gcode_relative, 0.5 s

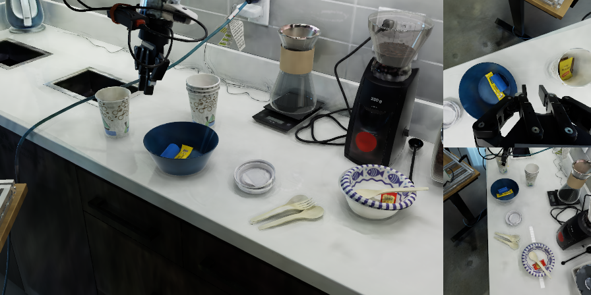R 418 304 158, -21 -18 -96, -51 86 -5, 28. Camera 532 -823 672, 5 85 -52, 100 -6 0

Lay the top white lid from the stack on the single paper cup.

G91 G1 X45.0 Y-29.5 Z-5.0 A2.1 B-3.4 C-14.2 S28.2
